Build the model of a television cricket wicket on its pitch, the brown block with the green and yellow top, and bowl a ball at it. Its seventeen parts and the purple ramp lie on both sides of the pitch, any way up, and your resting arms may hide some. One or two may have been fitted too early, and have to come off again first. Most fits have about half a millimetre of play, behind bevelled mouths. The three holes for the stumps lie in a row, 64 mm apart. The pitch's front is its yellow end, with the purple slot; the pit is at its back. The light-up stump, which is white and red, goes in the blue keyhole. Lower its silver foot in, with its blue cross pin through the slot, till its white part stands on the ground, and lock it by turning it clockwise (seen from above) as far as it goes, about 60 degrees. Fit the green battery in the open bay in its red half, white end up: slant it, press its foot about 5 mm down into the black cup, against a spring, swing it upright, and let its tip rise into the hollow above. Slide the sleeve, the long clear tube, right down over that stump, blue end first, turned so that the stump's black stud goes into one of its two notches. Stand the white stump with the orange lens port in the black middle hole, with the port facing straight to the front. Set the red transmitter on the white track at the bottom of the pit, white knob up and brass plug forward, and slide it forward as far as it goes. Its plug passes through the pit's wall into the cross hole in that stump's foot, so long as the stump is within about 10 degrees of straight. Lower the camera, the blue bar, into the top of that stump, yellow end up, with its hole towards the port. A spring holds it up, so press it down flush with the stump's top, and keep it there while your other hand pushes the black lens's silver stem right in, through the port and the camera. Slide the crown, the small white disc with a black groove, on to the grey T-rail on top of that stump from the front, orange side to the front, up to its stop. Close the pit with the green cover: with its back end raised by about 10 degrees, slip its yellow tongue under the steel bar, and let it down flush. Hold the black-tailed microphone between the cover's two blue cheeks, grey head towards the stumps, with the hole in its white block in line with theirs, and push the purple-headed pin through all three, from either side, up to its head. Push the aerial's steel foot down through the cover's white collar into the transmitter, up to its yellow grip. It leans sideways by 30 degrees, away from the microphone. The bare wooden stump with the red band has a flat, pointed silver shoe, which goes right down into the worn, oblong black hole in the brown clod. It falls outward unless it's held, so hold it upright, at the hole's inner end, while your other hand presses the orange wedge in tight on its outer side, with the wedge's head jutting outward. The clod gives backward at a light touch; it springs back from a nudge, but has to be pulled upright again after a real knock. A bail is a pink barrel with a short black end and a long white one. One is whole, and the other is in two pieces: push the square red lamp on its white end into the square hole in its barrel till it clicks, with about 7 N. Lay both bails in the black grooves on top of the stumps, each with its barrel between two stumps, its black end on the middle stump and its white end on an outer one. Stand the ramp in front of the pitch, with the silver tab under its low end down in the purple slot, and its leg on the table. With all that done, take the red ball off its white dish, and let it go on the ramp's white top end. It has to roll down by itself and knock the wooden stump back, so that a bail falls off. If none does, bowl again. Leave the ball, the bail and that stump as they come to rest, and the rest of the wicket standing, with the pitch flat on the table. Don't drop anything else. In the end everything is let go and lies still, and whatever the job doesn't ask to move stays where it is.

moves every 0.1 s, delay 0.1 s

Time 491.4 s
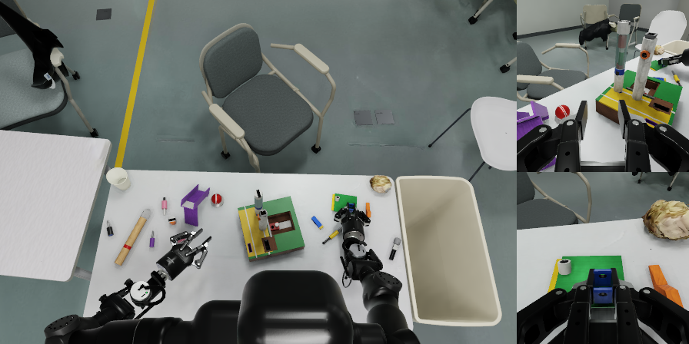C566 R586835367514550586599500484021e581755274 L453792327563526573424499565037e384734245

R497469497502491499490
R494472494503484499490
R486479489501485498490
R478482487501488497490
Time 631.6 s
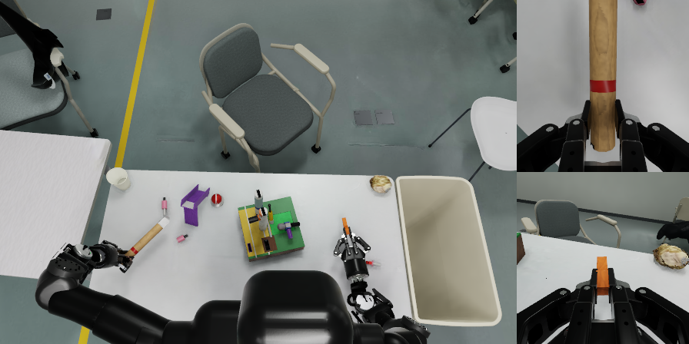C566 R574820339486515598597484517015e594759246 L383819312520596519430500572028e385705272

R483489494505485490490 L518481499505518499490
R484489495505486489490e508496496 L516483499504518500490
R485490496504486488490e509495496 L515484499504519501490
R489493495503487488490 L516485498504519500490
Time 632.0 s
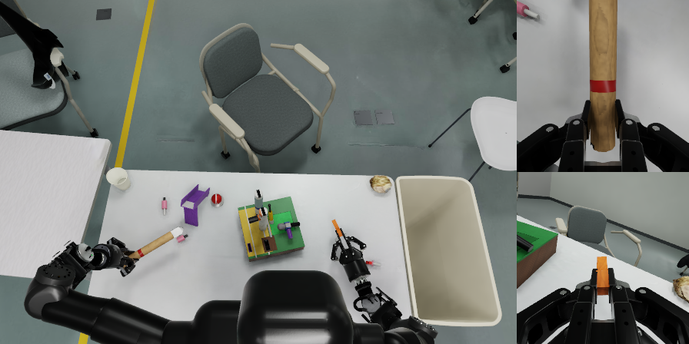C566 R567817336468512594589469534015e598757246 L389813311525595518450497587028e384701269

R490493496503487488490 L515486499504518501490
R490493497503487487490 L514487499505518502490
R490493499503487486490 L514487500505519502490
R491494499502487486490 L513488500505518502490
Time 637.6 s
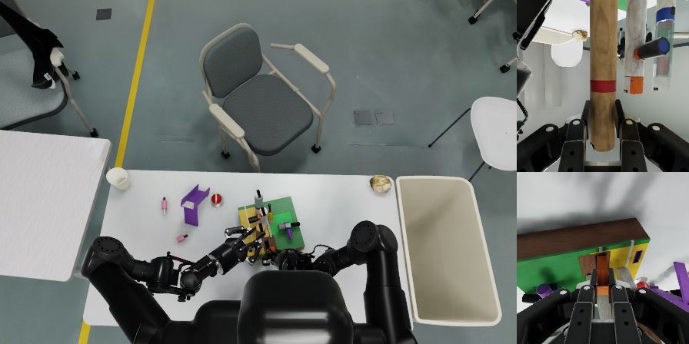C566 R508817318468584544406476476015e569719302 L499776325573529562566498424028e399727290

L511501501e502524490
L507505498
L507503499501500499490
L507500501e502516492
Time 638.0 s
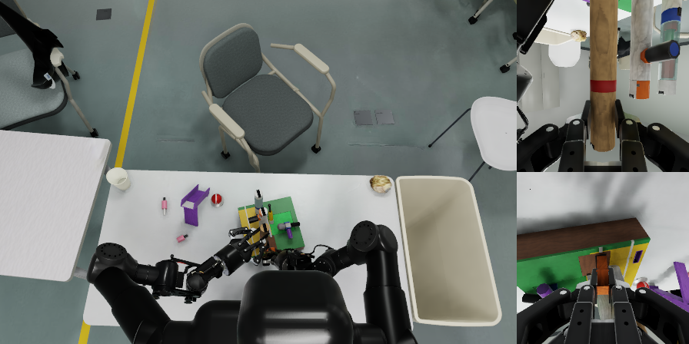C566 R508817318468584544406476476015e569719302 L502777325572528564567499425028e400734288

L506501501501499500490e501518489
L506504499
L505502499
L502499501e500508493
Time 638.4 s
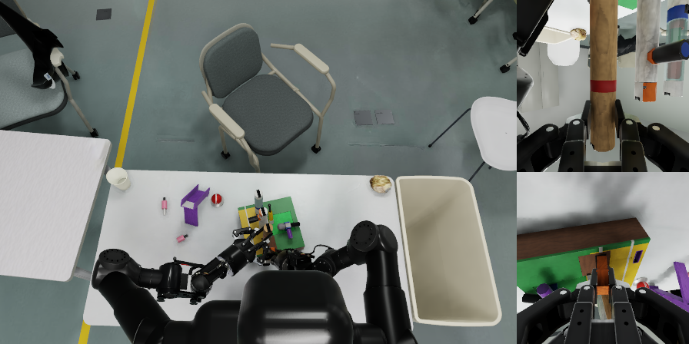C566 R508817318468584544406476476015e569719302 L505777326571527565567500426028e401739285

Le498506493
L499502499
hold
hold
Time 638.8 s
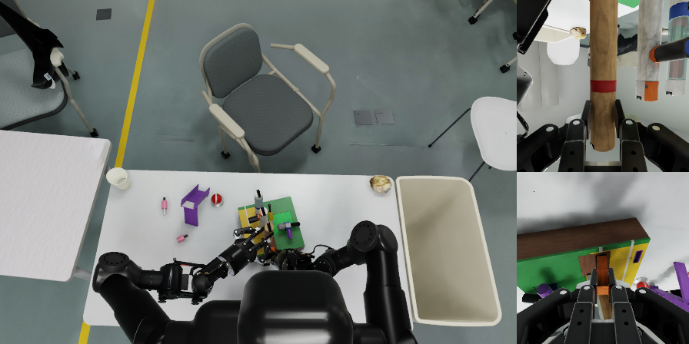C566 R508817318468584544406476476015e569719302 L505777326571526565567500426028e401741283

hold
L498503499
L497505497499500499490
L498507498e496509487
L499507500e497512485
L498509499
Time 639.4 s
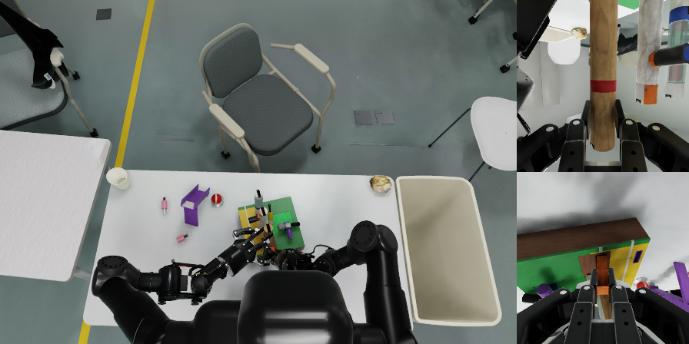C566 R508817318468584544406476476015e569719302 L505779326572526565567499426028e400743281

L500508498
L500507500
L500507499e500509490
L500505499e500509488
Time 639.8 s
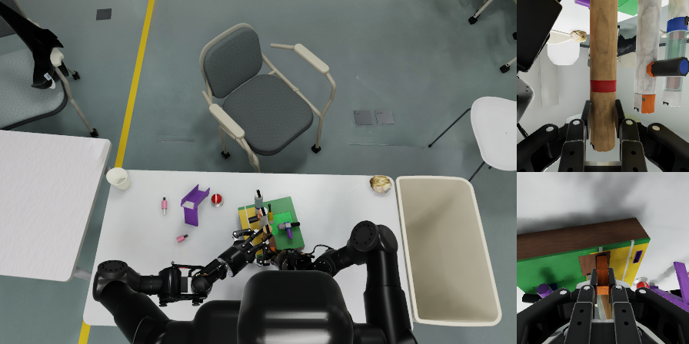C566 R508817318468584544406476476015e569719302 L504781326572526565567499426028e400745279

L500506498
L501507499
L500504500
hold
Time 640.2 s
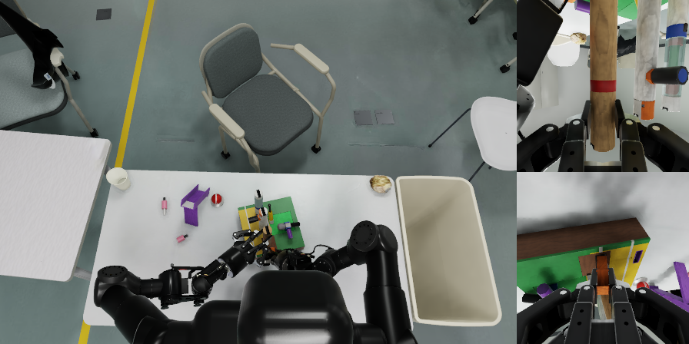C566 R508817318468584544406476476015e569719302 L504784326572526565567499426028e400747276

Le500503496
Le500503496
hold
hold
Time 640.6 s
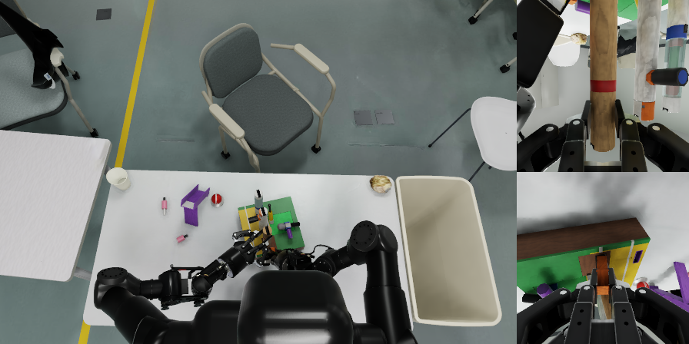C566 R508817318468584544406476476015e569719302 L504784325572526565567499426028e400748275

hold
L500504500
L500507500
L500509500
L500509500
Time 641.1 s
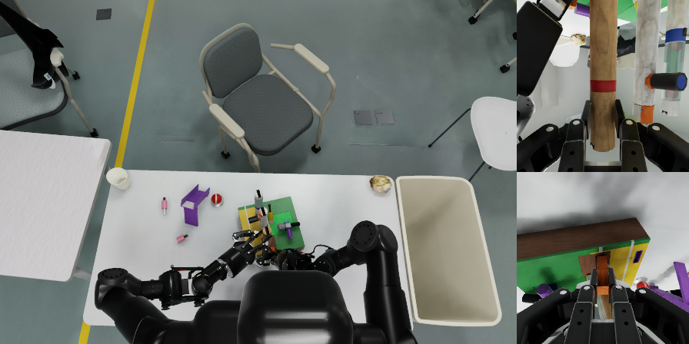C566 R508817318468584544406476476015e569719302 L504785326572526565567499426028e400748275

L500506500
L500505499
L500506499
L500505500
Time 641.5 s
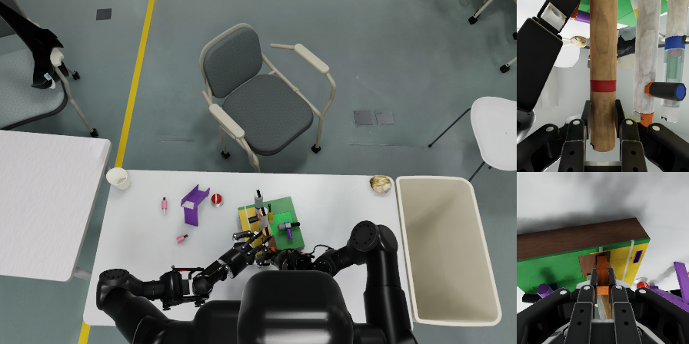C566 R508817318468584544406476476015e569719302 L504788326572526565567499426028e401749274

L499505499
L498506497e500504493
L499506497e500504493
L499506498
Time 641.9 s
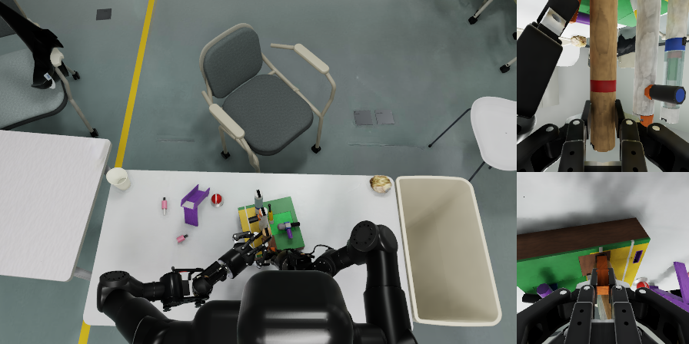C566 R508817318468584544406476476015e569719302 L504788325572525565567499426028e401750273

L499505498
L499505498
L499505498
L499505498
L499505498
L499505498
L499505498
L499505498
L499505498
L499505498
L499505498
L499505499
L499504500
L500503502
L501503503
L501502504
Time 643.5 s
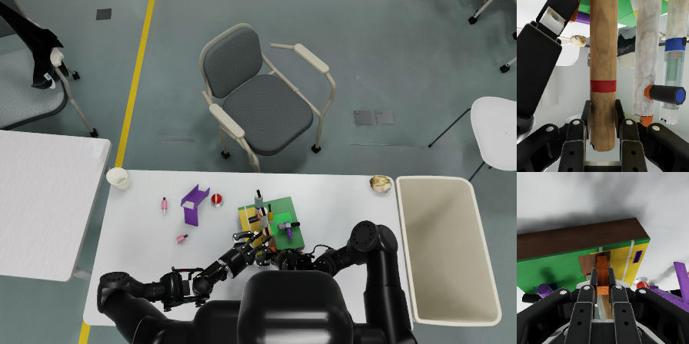C566 R508817318468584544406476476015e569719302 L504788326572525565567498426028e401751273

L500502503
L499502502
L499502501
L499502501
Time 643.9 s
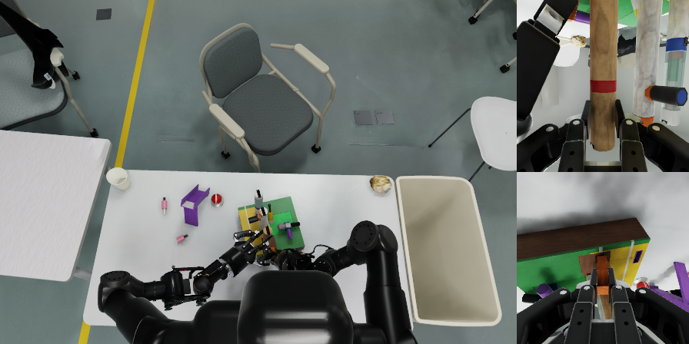C566 R508817318468584544406476476015e568719302 L505788327572525565567498426028e402751274

L499502501
L499502501
L499502501
L499502501
L499502501
L499502501
L499502501
L499502500
L499502500
R499498501500501496490 L499502500
R497495501501501492490 L499502500
R493495501502499492490 L499502500
R493498501502499492490 L499502500
R495502501502500493490e470490499 L499502500
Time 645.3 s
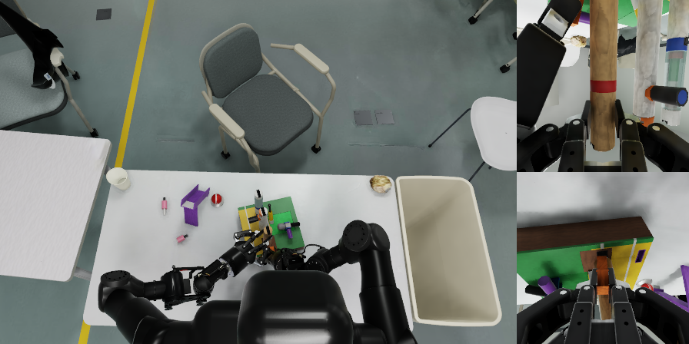C566 R507816318477586546404486477015e563717303 L505788327572525565567498426028e402751274

R494503502502499495490 L499502500
R497505501 L499502500
R500506500 L499502500
R501507499 L499502500
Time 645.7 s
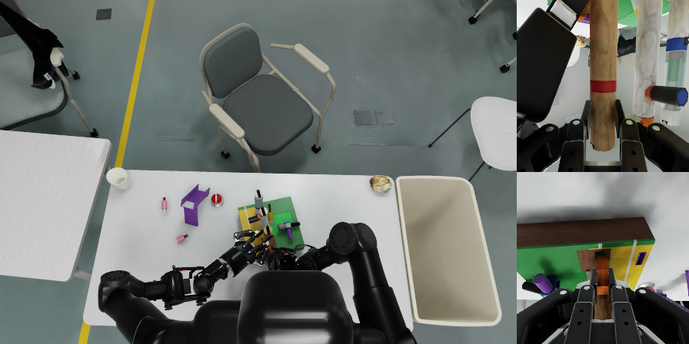C566 R505817319481586547403492477015e555716303 L505788327572525565567498426028e402751274

R501507499 L499502500
R501505499 L499502500
R501505499 L499502500
R501505499 L499502500
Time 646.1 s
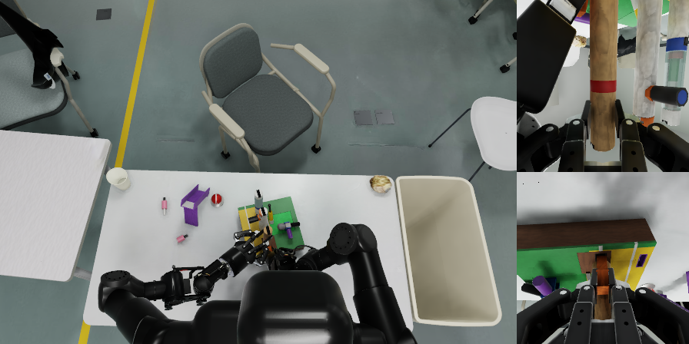C566 R505818319481586548403492477015e556717302 L505788327572525565567498426028e402751274

R501505499 L499502500
R501505499 L499502500
R501505500 L499502500
R502505499
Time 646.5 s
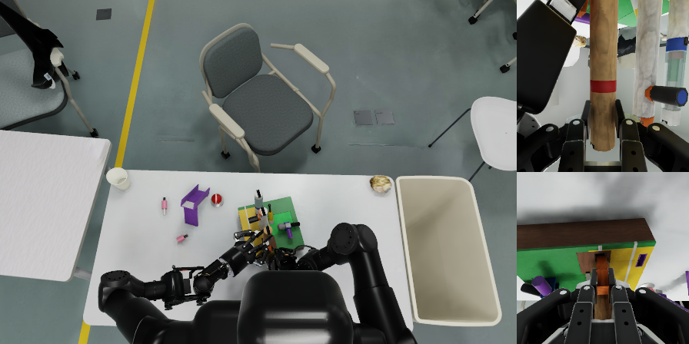C566 R505818319481586547403491477015e556718302 L505788327572525565567498426028e402751274

R502505499
R503505499
R503505499
R504505499e495500499
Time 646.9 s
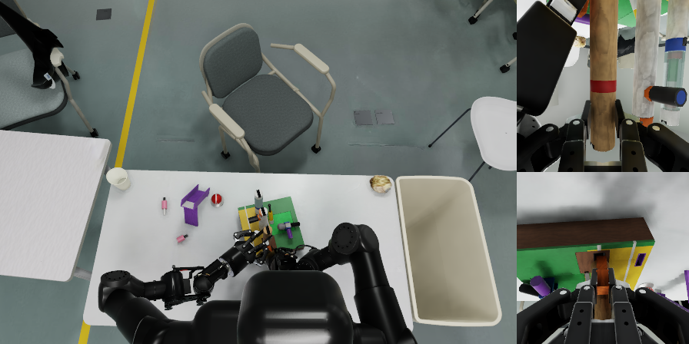C566 R505818320480586547403490476015e557718302 L504789327572525565567499426028e402751274

R504505499e494499499
R505505499500501497490e493499499
R505505499500501497490e492498499
R505506499500501496490e490497499
